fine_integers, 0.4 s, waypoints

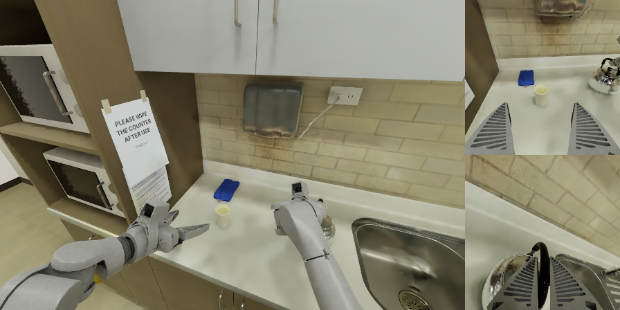R 611 -323 172, 60 -62 -50, -35 -77 54, 20. L 498 169 229, 77 -40 -50, -46 -89 0, 119. Base. Camera 55 22 732, 87 1 -50, 0 -100 -1
61077,-32294,17166,22540,-1462,9603,2048,49759,16858,22857,24591,-6037,14177,11889,0,0,0

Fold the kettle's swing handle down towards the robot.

61277,-32293,17166,22590,-1595,9660,0,49750,16906,22927,24641,-6004,14162,11886,-13,-2,-1
